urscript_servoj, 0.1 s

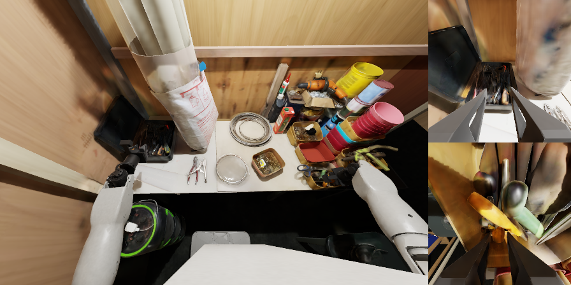R joints 0 -46 1 63 57 21 63, 441 -677 45, 5 -12 -99, 99 11 4, 31. L joints -19 23 14 -107 24 20 5, 546 444 268, 95 3 -31, 3 -100 0, 44. Torso joints -97. Base. Head 0 56. Camera 160 59 872, 56 0 -83, 0 -100 0
servoj([0.0010, -0.7988, 0.0247, 1.0990, 0.9900, 0.3633, 1.1017]) # right
rq_move(168) # right
servoj([-0.3240, 0.3999, 0.2519, -1.8653, 0.4272, 0.3568, 0.0820]) # left
rq_move(131) # left
set_torso([-0.097])
set_base([0.000, 0.000, 0.0000])
set_head([0.0000, 0.9741])

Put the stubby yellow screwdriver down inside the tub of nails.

servoj([-0.0001, -0.7990, 0.0267, 1.0969, 0.9929, 0.3699, 1.0980]) # right
rq_move(255) # right
rq_move(129) # left
set_head([0.0000, 0.9721])
